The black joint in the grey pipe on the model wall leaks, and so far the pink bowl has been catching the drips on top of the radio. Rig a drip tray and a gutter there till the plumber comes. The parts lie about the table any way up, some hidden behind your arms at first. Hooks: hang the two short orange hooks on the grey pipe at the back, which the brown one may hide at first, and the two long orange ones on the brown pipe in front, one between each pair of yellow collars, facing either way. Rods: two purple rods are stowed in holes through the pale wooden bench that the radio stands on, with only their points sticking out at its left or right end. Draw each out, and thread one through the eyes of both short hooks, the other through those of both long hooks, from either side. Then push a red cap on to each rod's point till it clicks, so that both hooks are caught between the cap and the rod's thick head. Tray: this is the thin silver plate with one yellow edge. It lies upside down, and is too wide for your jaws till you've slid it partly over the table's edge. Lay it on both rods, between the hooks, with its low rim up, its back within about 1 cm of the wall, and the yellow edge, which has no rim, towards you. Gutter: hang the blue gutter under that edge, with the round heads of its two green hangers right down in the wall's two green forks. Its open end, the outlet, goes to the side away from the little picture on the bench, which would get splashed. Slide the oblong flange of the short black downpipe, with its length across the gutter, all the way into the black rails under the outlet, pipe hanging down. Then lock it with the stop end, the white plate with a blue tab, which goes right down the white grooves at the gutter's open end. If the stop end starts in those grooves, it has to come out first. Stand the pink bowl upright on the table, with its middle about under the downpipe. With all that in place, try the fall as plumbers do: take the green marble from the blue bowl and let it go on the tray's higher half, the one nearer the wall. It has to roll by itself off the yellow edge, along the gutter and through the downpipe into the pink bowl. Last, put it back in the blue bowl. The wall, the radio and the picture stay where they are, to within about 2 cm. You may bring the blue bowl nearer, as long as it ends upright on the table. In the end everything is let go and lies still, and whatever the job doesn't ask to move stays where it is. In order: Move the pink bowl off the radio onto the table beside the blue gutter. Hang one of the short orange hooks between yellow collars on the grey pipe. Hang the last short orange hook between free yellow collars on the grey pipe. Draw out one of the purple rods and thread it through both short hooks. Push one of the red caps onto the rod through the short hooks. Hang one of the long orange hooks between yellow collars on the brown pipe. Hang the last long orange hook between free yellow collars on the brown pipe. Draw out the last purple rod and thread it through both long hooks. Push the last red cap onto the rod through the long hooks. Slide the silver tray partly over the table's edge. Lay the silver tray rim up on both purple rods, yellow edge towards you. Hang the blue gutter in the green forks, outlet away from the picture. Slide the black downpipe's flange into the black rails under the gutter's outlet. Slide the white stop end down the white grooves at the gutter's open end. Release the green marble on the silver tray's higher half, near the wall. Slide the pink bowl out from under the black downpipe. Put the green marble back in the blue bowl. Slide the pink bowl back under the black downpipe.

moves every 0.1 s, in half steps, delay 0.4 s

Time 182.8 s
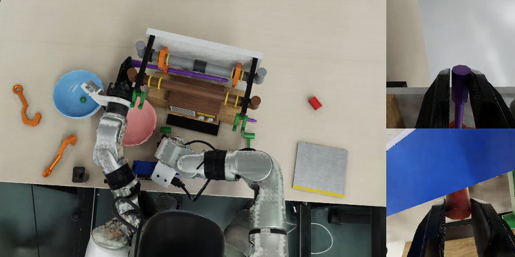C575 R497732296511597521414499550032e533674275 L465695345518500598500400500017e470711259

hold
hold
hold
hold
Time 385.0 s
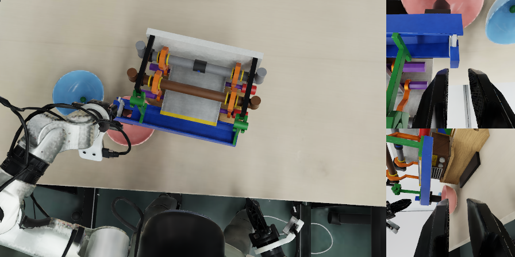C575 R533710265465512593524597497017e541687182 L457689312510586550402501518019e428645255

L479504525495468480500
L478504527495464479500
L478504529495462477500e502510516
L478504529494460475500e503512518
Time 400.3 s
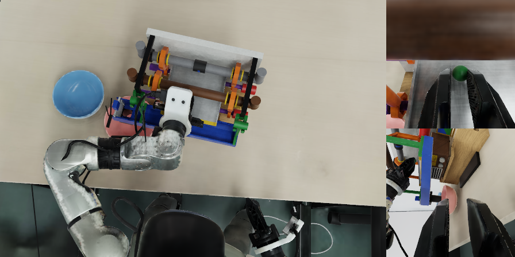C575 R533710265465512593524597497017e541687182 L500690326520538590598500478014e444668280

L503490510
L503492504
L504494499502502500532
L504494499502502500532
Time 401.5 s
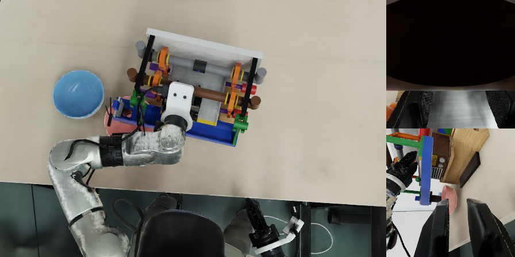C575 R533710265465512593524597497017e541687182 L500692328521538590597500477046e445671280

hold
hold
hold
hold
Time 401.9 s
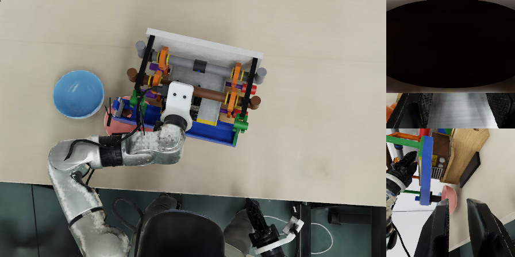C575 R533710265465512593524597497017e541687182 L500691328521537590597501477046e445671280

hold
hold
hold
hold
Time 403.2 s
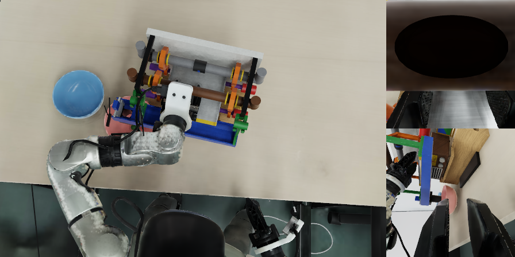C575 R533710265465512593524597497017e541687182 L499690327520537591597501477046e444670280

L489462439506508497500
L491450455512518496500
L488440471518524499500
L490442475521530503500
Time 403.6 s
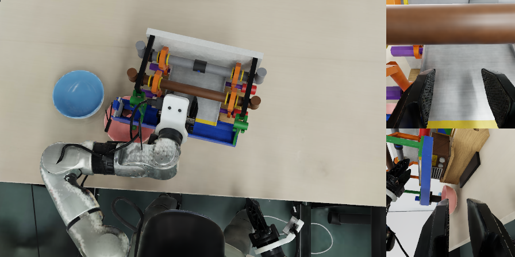C575 R533710265465512593524597497017e541687182 L497686317520537591597501478046e440668277

L480448477520532511500
L473454478516534516500
L453478481506532525474
L441504482492530531474
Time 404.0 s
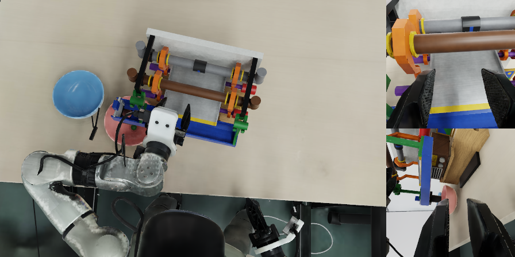C575 R533710265465512593524597497017e541687182 L494675312531525592594503467046e433662269

L432532488480522533486
L426548494474516532500
L441544500479510525500
L438542503481506521500
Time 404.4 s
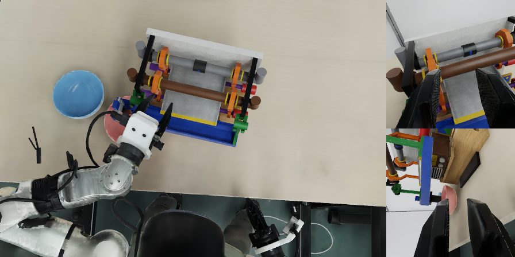C575 R533710265465512593524597497017e541687182 L486664308545517587585520452021e424655251

L434546503477504520500
L438542505478498517500
L438548503474498516500
L433554499472498514500
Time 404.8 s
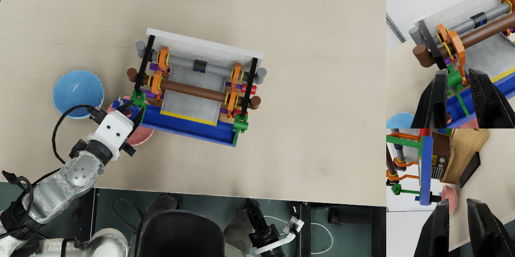C575 R533710265465512593524597497017e541687182 L476669307549533580577526442021e421655238

L434550501473496512500
L433552497471494510500
L428554492467492509500
L430554492469492507500
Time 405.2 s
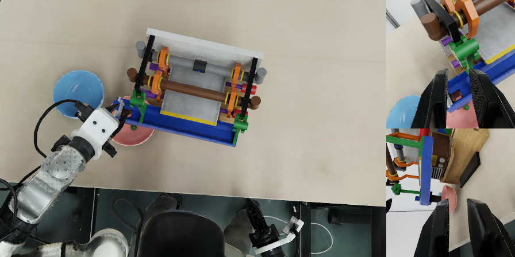C575 R533710265465512593524597497017e541687182 L465675307546547575574526438021e421655234

L429552486466490505500
L426552478464488503500
L434546479468488503500
L435544473465488499500
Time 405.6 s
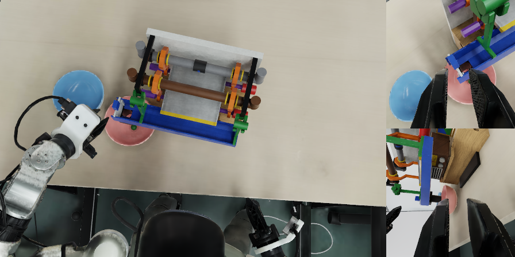C575 R533710265465512593524597497017e541687182 L454683306542561568574520436021e422655233

L435544467463486497500
L445536471469488496500
L447532467469486494500
L442534460464482491500
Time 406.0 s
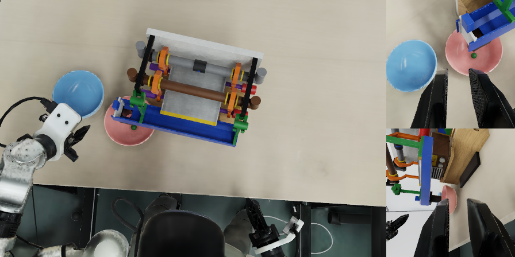C575 R533710265465512593524597497017e541687182 L443689303538572558577510437021e422654232

L443536458460480488500
L452534462464480487500
L486540498477486491500
L514546528487492496500
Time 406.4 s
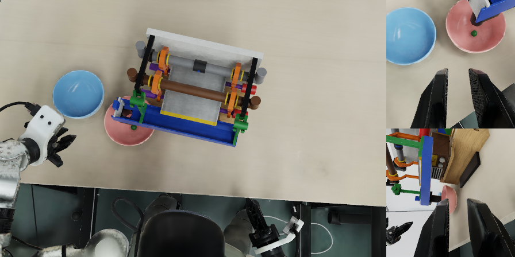C575 R533710265465512593524597497017e541687182 L434694297537580547582496443021e422653233

L533550550492496497500
L521536531493494497500
L521534533496494499500
L526540541496494499500
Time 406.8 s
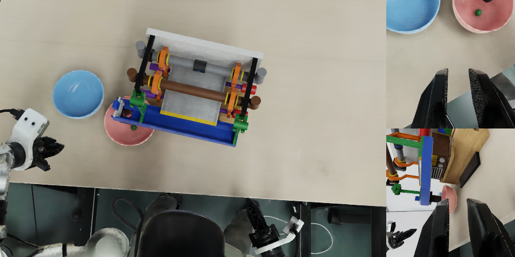C575 R533710265465512593524597497017e541687182 L431699297538584538585484450021e422653237

L538546551
L521534533496496499500
L516532530
L514532530
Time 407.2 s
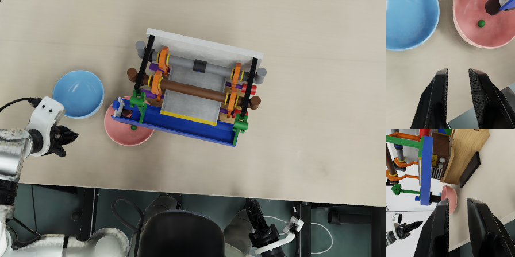C575 R533710265465512593524597497017e541687182 L437705305538585537585483450021e422655245

L521532531
L512526525
L506522515
L506520511
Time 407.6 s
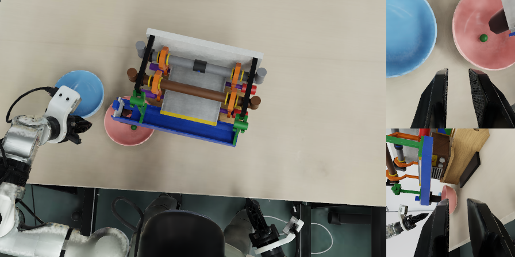C575 R533710265465512593524597497017e541687182 L442710312539585536585483450021e423657253

L506518511
L508518511
L503518510
L503518508
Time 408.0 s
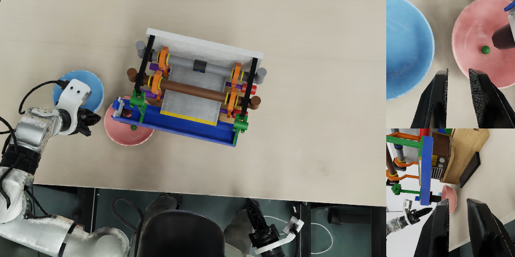C575 R533710265465512593524597497017e541687182 L445712316538585537585483451021e424659258

L503518508
L503516506
L500512502
L500510498
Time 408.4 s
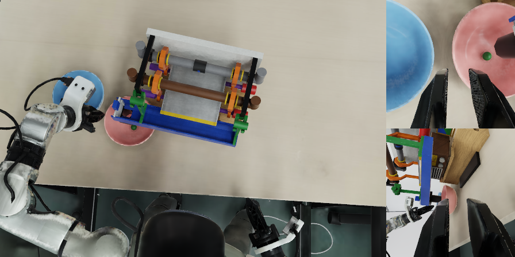C575 R533710265465512593524597497017e541687182 L446714318538585537585483451021e425660260

L500510498
L499510496
L499510496
L497508496
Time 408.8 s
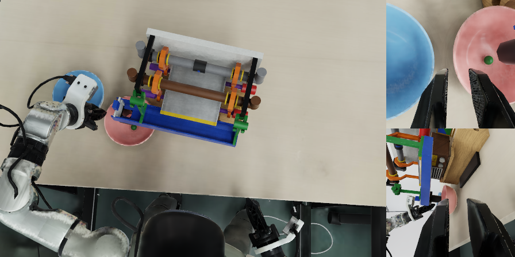C575 R533710265465512593524597497017e541687182 L447715319538585537586483451021e426661262

L498506498
L500504498
hold
hold
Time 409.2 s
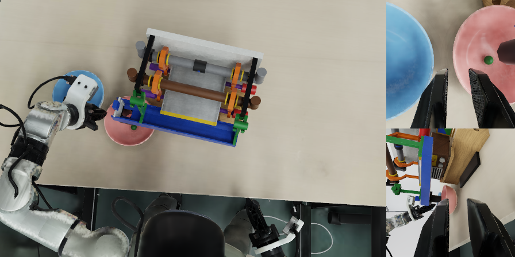C575 R533710265465512593524597497017e541687182 L447715319538585536586483451021e426661262

hold
hold
L503514510
L507524517
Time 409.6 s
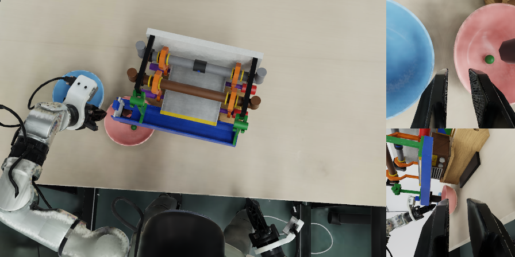C575 R533710265465512593524597497017e541687182 L447716319538585536586482452021e426661262

L505522518
L502518516
L502516514
L504516512
L502512512
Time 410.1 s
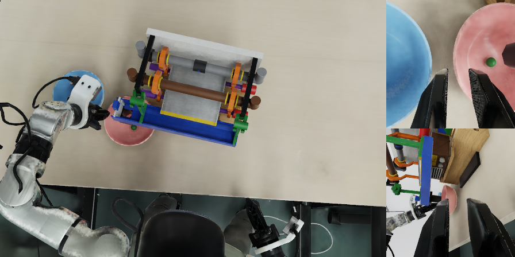C575 R533710265465512593524597497017e541687182 L448719320539585535585482451021e427663264

L503512510
L503512510
L503512508
L503508508
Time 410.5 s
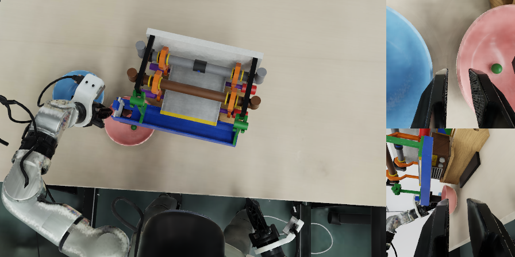C575 R533710265465512593524597497017e541687182 L449722322538585536586482451021e428664266

L501504504
hold
L498498502500498500480
L498498502500498500480
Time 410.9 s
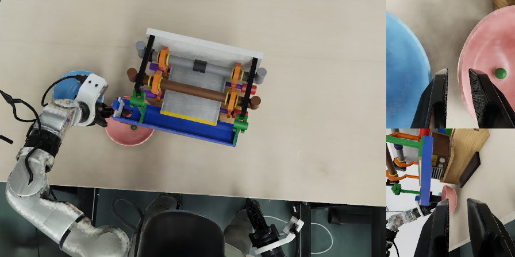C575 R533710265465512593524597497017e541687182 L450725323538585536586482451021e429666267

L498498502500498500493
hold
hold
hold
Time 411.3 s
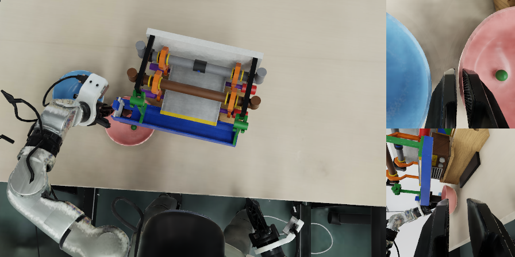C575 R533710265465512593524597497017e541687182 L450725324538585536586482452004e429666268

hold
hold
hold
hold
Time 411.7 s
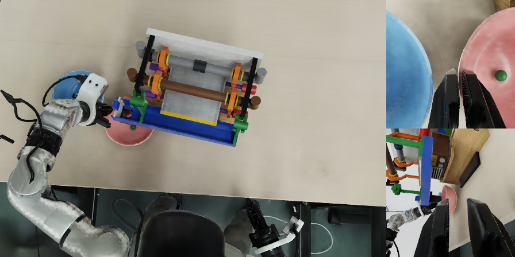C575 R533710265465512593524597497017e541687182 L450725324538585536586482452004e429666267

L496500484
L492500469
L494502456
L497502454
L497502454
L497502454
L499502468
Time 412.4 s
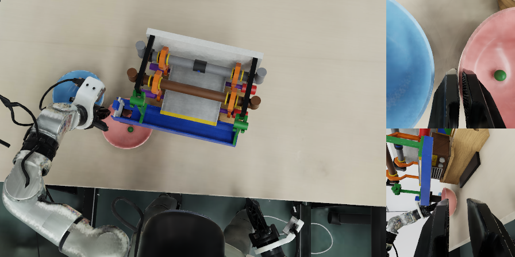C575 R533710265465512593524597497017e541687182 L448725320537585536587482453005e427664264

L500502472
L498502472
L494502471
L499502478
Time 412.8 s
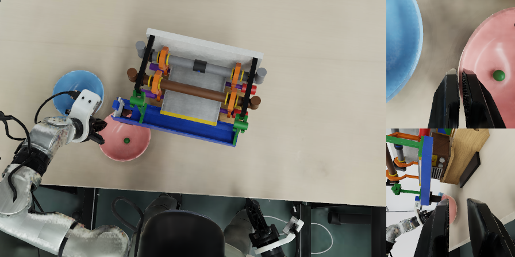C575 R533710265465512593524597497017e541687182 L447725312537585537587483453004e424662258

L499502482
L497502482
L495504479
L495504479
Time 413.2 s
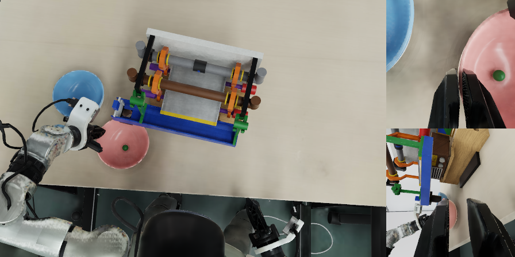C575 R533710265465512593524597497017e541687182 L446725308538585537586482453004e423661255

L495502480
L498502488500500500518
L499502492500500500518
L499504494498500500513
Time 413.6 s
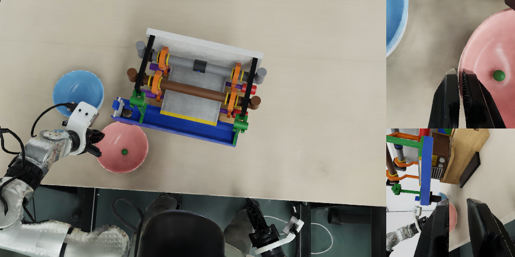C575 R533710265465512593524597497017e541687182 L446725306538585537586482453004e422660252

L497506494
L495506495
L495506495
L497504496
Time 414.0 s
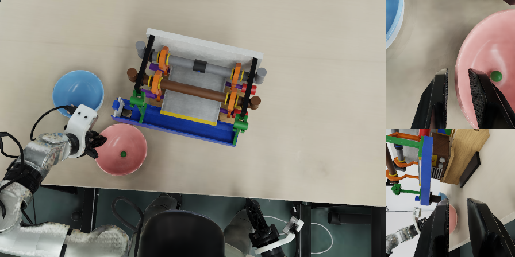C575 R533710265465512593524597497017e541687182 L446724305538585537586482452021e422659251

hold
hold
hold
hold
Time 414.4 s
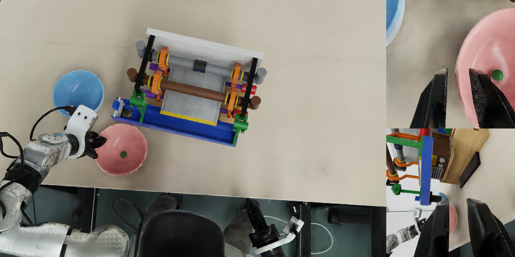C575 R533710265465512593524597497017e541687182 L446725304538585537586482452021e422659251

hold
L493486493
L488474488
L491452479500504502500
L496438474503508504500
L521442465502518512500
L547454459501528518500
L544474469500524516500
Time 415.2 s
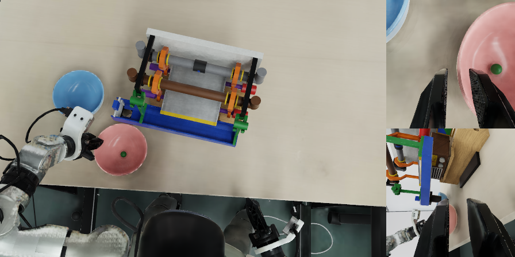C575 R533710265465512593524597497017e541687182 L443721302537585536587482453021e422657248

L533506475500520516500
L529530480502516514500
L532538481502516512500
L530534484501514508500
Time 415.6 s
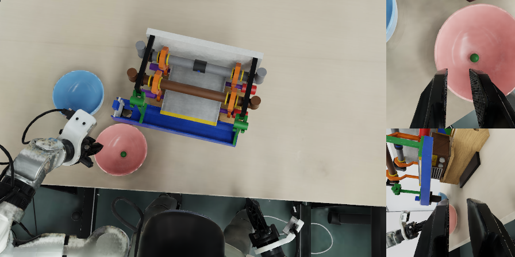C575 R533710265465512593524597497017e541687182 L449712296535588533581489443021e422654244

L520524487501510506500
L515522490501508504500
L513520492501506504500
L511520494501506504500
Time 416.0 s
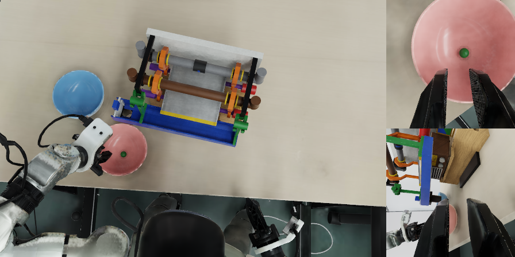C575 R533710265465512593524597497017e541687182 L453717293531590531577496436021e422655244

L509518495500506502500
L509516495
L509516495500504502500
L509514495501504504500
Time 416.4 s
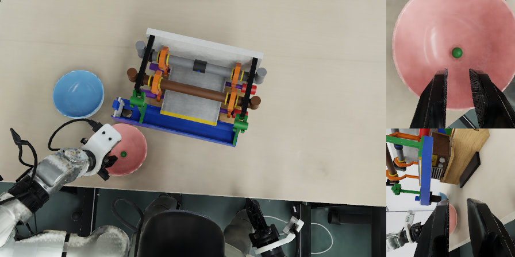C575 R533710265465512593524597497017e541687182 L455720292530591530574498433021e422656246

L507510495
L504506497
L502504498
L502502498
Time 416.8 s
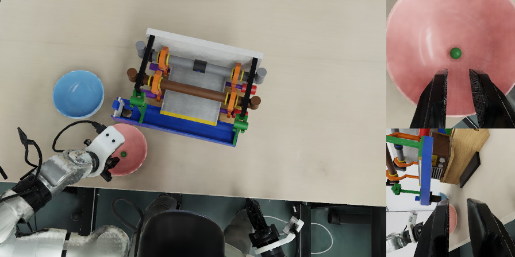C575 R533710265465512593524597497017e541687182 L456723291528591530573499432021e422656247

L504502497
L504502497
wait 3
L505516507
L508528513
L504526514
L498520514
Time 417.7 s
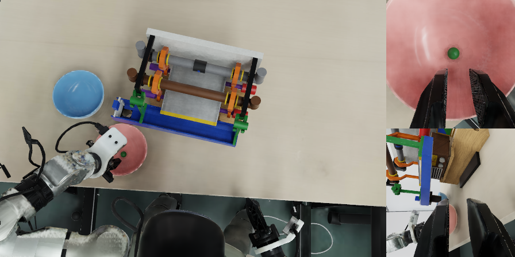C575 R533710265465512593524597497017e541687182 L456724291528591529573500432021e422657249

L500518512
L502518512
L500516512
L499510508
